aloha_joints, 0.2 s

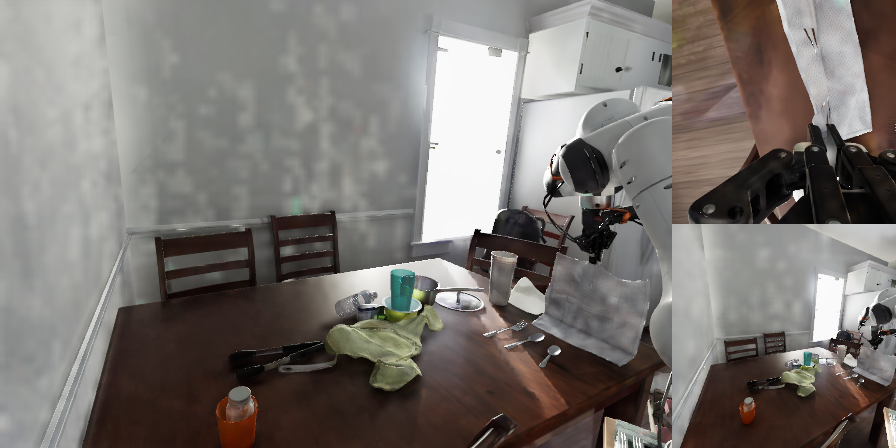R joints -44 40 -42 -82 21 119 -45, 718 155 265, 13 -13 -98, -74 65 -18, 9. Camera -576 183 574, 78 59 -21, 61 -79 3
[-0.773, 0.701, -0.733, -1.433, 0.360, 2.074, -0.778, 0.10]

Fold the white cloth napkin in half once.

[-0.818, 0.728, -0.711, -1.376, 0.379, 2.039, -0.810, 0.00]
